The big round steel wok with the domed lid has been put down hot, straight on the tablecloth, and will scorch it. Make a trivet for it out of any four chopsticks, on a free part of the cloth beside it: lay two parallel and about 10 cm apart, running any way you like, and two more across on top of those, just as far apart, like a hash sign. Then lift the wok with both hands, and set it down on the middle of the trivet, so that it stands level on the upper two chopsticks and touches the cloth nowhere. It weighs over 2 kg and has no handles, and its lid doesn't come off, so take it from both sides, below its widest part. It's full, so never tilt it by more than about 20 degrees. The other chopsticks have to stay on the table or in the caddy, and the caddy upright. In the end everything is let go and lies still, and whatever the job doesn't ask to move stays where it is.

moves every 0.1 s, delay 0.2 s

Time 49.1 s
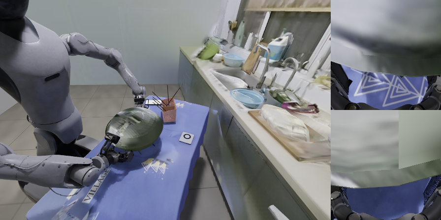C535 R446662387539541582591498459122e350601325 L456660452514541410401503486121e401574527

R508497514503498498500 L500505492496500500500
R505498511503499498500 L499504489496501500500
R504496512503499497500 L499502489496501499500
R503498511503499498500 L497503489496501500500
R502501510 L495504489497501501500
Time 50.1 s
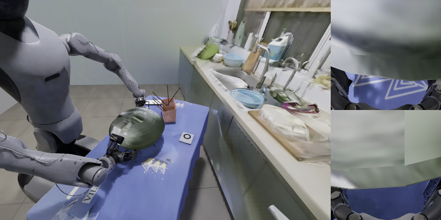C535 R448668391538537585592497460122e359598331 L456667453515538409401504485121e400580523

R499502498 L498503503
L498502501
L498501499
L498500498
L499500499
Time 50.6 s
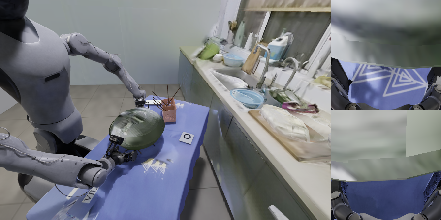C535 R447668390538537585592497460122e360598331 L456668454515538409401503485121e400581522

L499501499
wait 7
R499500495500501500500 L500500506500498500500
R498500489500503500500 L500500511500497500500
R495498478500507500500 L500497522500494499500
R493495471500510500500 L502493529499490499500
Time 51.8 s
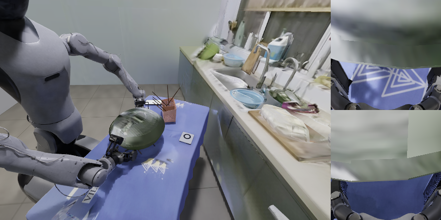C535 R447668389538537585592497460122e357598328 L455669456516538409401502483121e398580524

R491488464500514500500 L500487536500487500500
R490482461500516500500 L499481537500485500500
R489483467500513500500 L498483531501488501500
R491487475500510500500 L497488523501491501500
R495494487500505501500 L499493511500495500500
